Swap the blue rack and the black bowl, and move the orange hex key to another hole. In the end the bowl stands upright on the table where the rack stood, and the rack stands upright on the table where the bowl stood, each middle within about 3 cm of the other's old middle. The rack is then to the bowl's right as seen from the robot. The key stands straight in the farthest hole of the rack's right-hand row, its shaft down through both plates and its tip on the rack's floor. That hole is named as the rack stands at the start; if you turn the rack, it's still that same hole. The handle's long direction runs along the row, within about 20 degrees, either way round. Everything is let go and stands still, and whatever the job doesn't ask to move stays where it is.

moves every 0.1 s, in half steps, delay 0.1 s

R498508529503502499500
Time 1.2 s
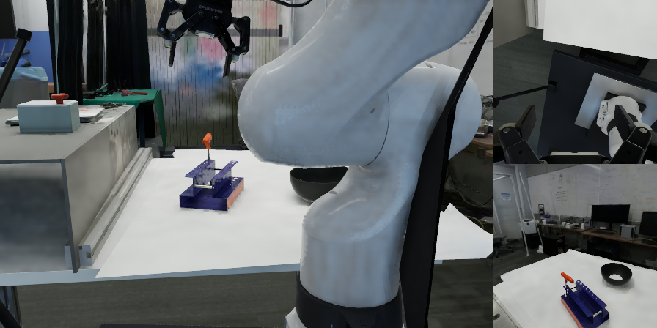C514 R479506426485596475596521521088e533435332

R496516558506504496500
R497516561506506496500
R500520577506506494493
R500518589507508492493
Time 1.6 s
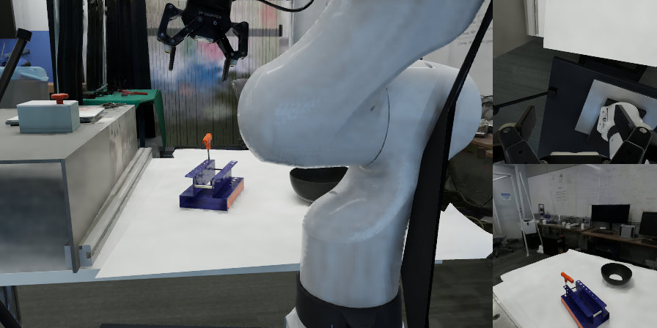C514 R479508430484596477596521520088e533435334

R501518603510510491495
R498520610510510491495
R498520612510510489495
R496520611509510488500
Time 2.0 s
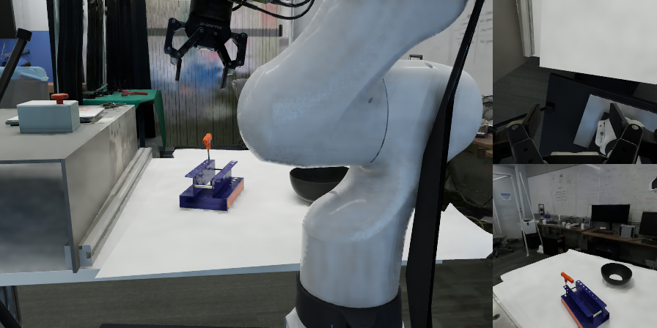C514 R478513443485597483597518518078e530432343

R496520611509510488500
R494520611508512490500
R495520613510512491500
R495520613510512491492
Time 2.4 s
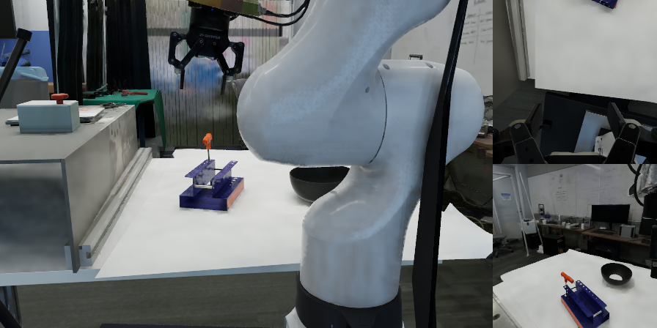C514 R477517458488598488598514515076e527431355

R496520611510512491492
R496520611510510491494
R495520613510510491495
R493520612510512491495
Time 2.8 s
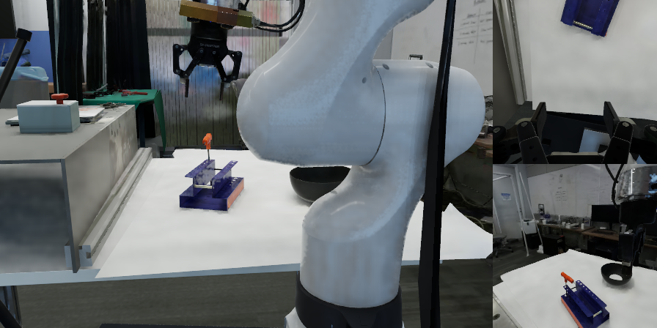C514 R477521472490599493599511511067e525431366

R493520612510512491500
R493522614510512491500
R493522614510512491500
R493522614509512493500
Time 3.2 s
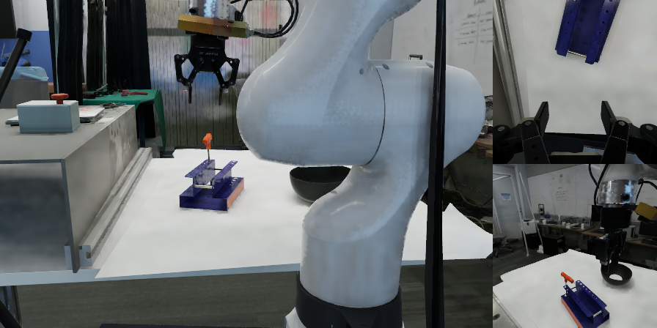C514 R476525486493600499600507507063e523433378

R493522614511510493491
R494520617511510493491
R494520615511512493494
R494524615512512491495
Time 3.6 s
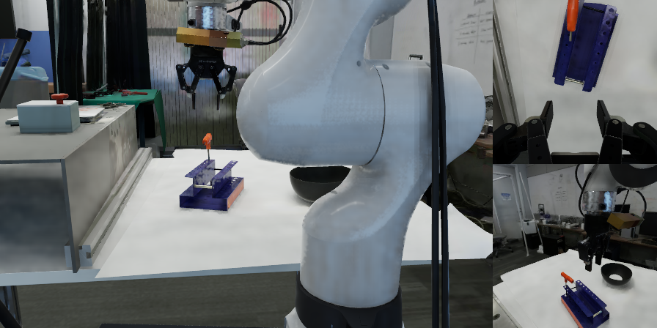C514 R475529501496600504600504504053e521437389

R494528615512514491495
R493530612512514491500
R493522585510510495500
R494524575508508495500
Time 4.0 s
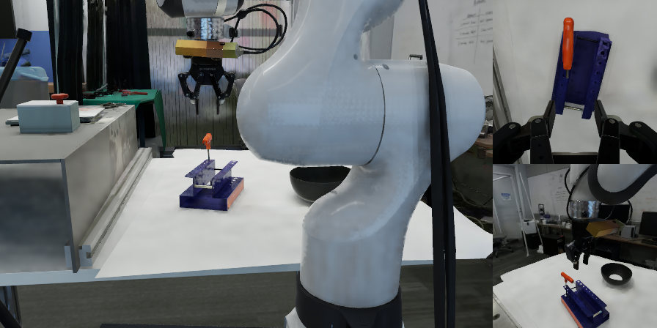C514 R475533515500600509600500499048e519442399

R496524564506506496500
R497522561506506496500
R496520558506506496500
R497516548506504496500
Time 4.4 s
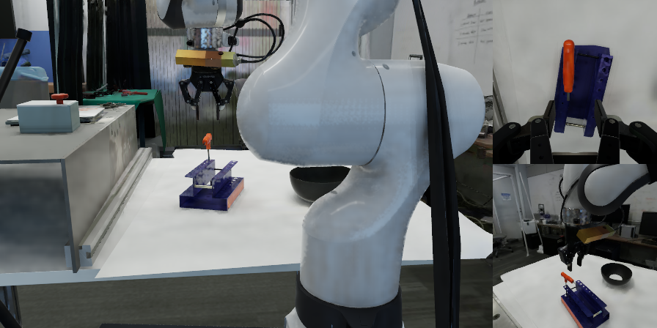C514 R475538522500599511600500497048e518446406

R496514539506504496500
R497512531504504495500
R499512527504504495500
R499512525503504497500
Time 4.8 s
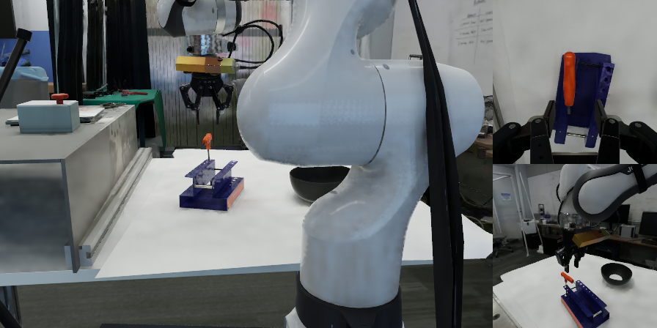C514 R474541525501599511600499496048e517449409

R501512526503504497500
R501514526503502497500
R500510523505502498500
R501504522505502498500
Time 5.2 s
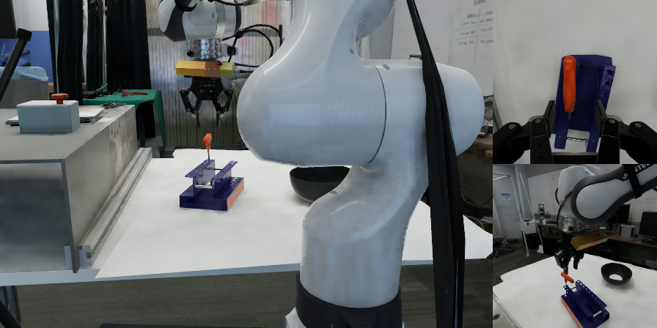C514 R474543527501599511600499496048e517450411

R502500518504502495500
R503496516504502495500
R501494515504502495500
R502494513
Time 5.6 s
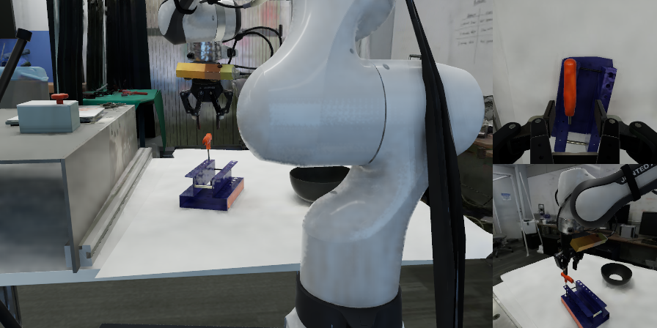C514 R474544528501599512600499496048e517451411

R500496511
R502500507
R501500504
hold
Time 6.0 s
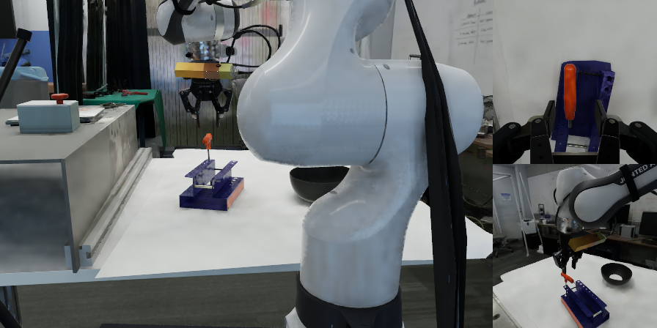C514 R474543529503599513600498495048e516451412

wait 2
R501500496
R501500496
R501500496
R501500496
R501500496
hold
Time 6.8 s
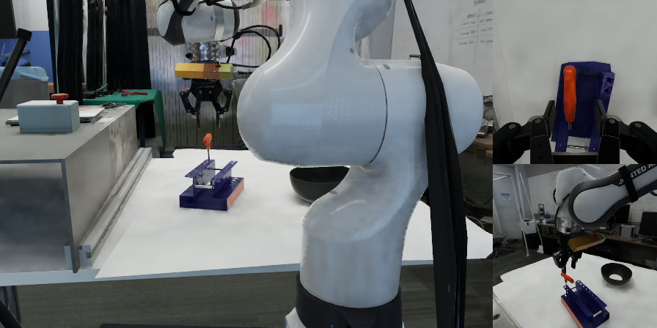C514 R474544530503599513600498495048e516452412

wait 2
R496516505
R492530510502498501500
R491534512
R492538516
R492536521
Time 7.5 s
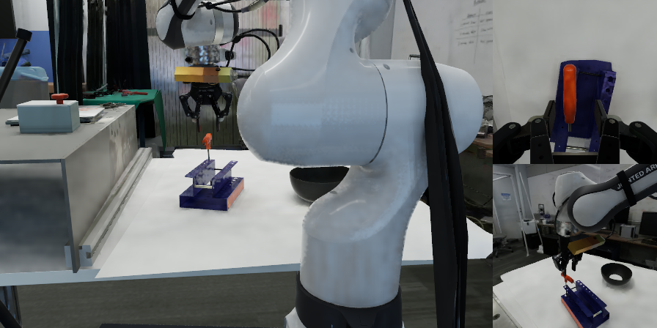C514 R474547529504599512600497496048e515453413

R492532521
R493526519506500502500
R493522519506500502500
R494520517506500502500
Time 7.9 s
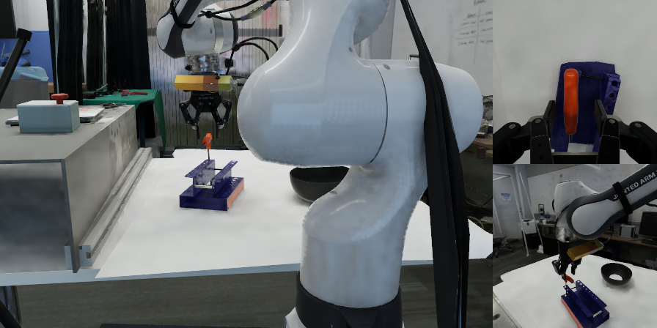C514 R474551530504599512600497496048e515455415

R494520517506500502500
R496520516
R496518516
R497512514
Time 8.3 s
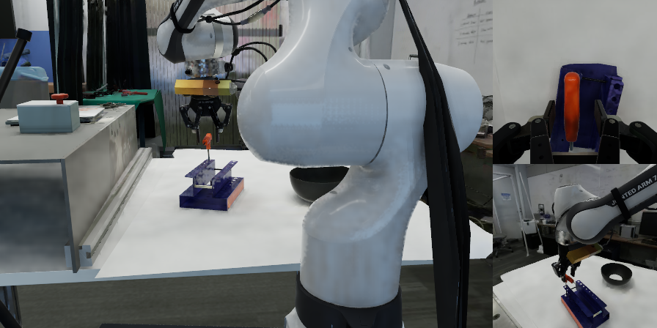C514 R473554531504599512600497496048e515456416

R495508513
R496504511
R496502511
R496502511
R496502511
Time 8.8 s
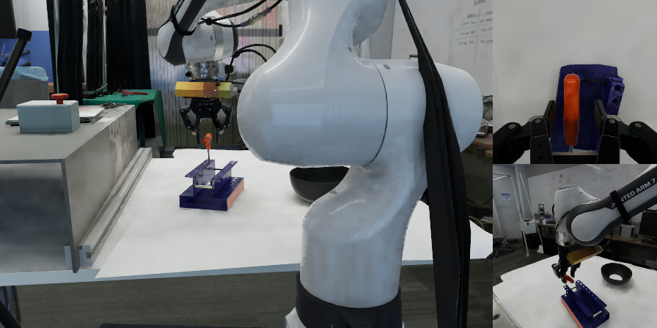C514 R473555531504599512600497496048e515456416

R497504509
R498504506
hold
hold
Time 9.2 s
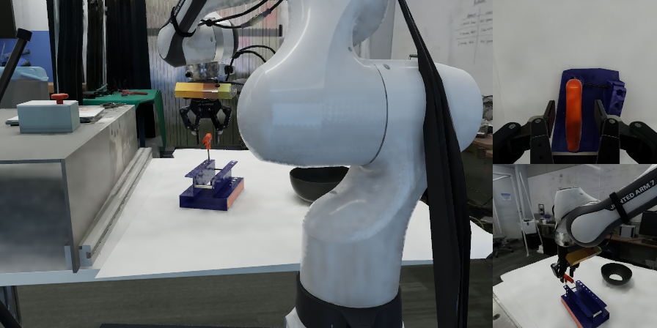C514 R473555532503599514600498496048e515456417

hold
hold
hold
R501498498500500500460
R501498498500500500460
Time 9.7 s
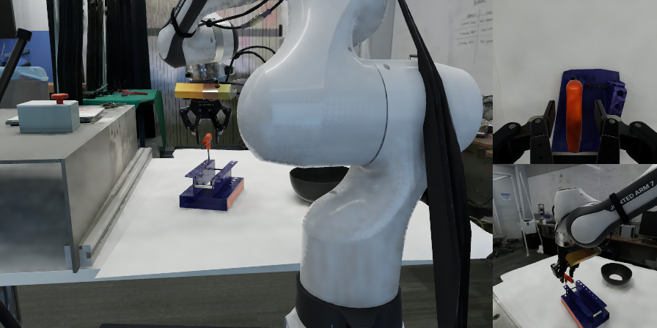C514 R473555532503599514600498496046e514456417

R501498498500500500460
R501498498500500500467
R501498498500500500477
R501498498500500500483
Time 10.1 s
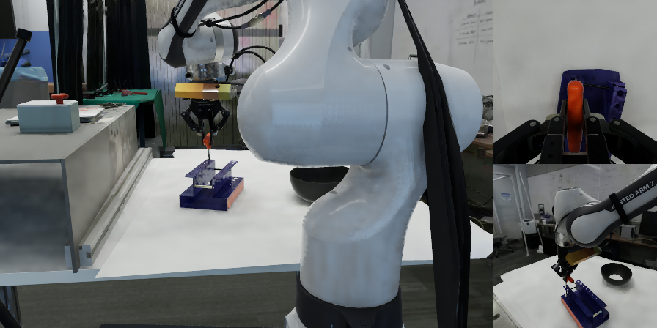C514 R473555532503599514600498496018e514456417

R501498498500500500483
R501498498500500500483
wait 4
R501490503493504502490
R502482507488508504490
R503474510483512505490
R500470513478514507490
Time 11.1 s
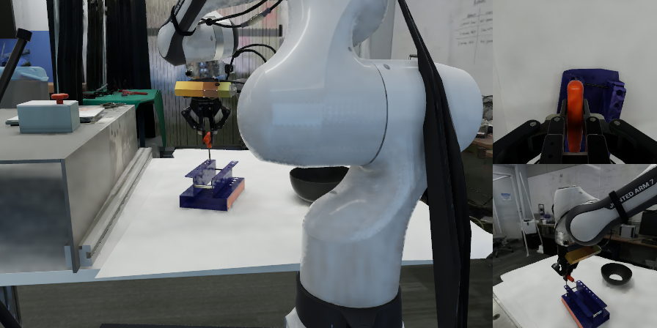C514 R473554532503599514600498495018e514456417

R497466514482514508490
R493460512487512508490
R492456510491510507490
R490452505491508507490
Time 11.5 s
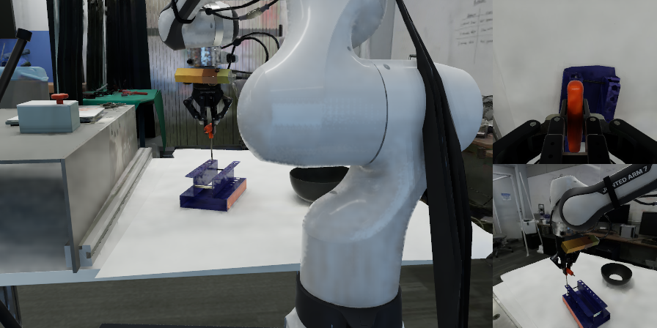C514 R474547534504600508599497488018e514458418

R489448502491508507490
R487446500494508506490
R488442498494510506490
R487442495494510506490
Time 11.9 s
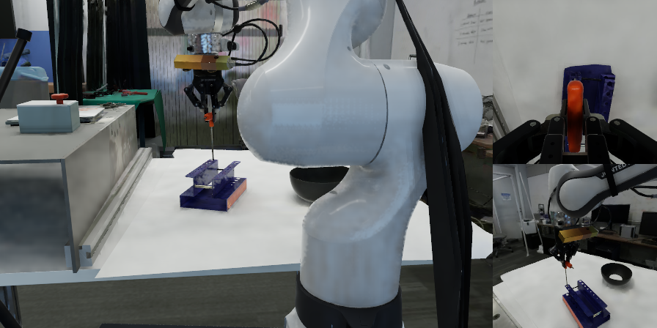C514 R475539535504600507599498484018e514458418

R503446492492508504490
R517452487493506502490
R534470483492504499490
R541486481491502497490
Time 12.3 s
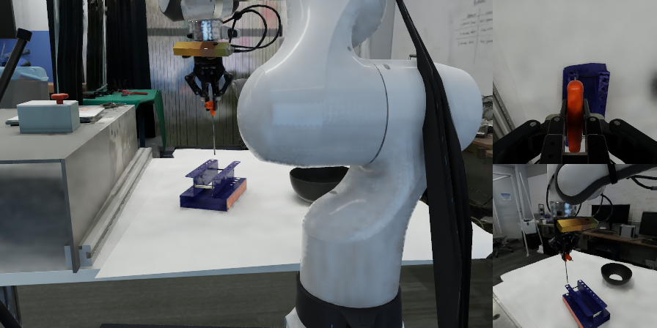C514 R476532535505600507598497480018e514458418

R542498479491502497490
R537504479492500497490
R526504480492498497490
R525504477492496497490
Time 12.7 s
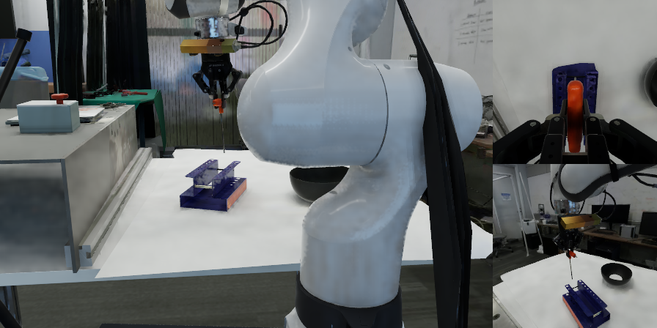C514 R482531535507600506597494477018e515457417

R523502478494496498490
R525500477494496498490
R527500478494494498490
R529500479494494498490
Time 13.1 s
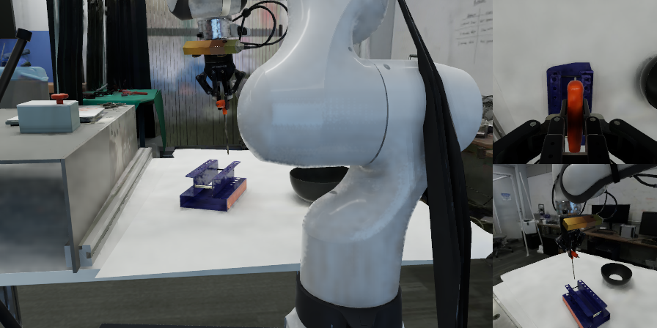C514 R484532534508600505597493477018e515456417

R526500480494494498490
R521500482494494498490
R514500484494494500490
R510500484496494501490
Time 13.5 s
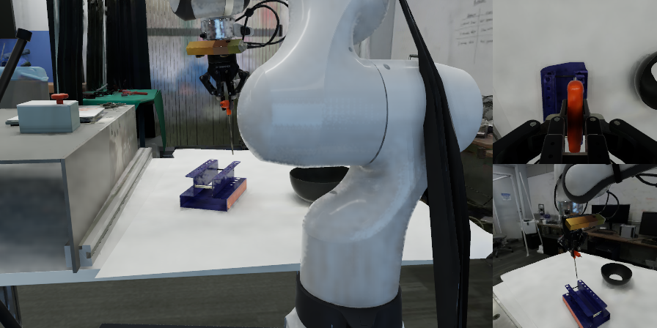C514 R487532533510599504597491476018e516455416

R507500486496492501490
R507500486496492501490
R507500486496494501490
R507498488496494501490
R505498491
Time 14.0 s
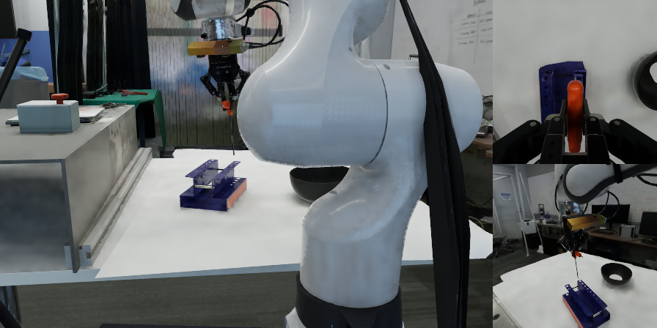C514 R488532533510599504597491478018e516455416

R501498492
R498500495
R494500498
R496502499
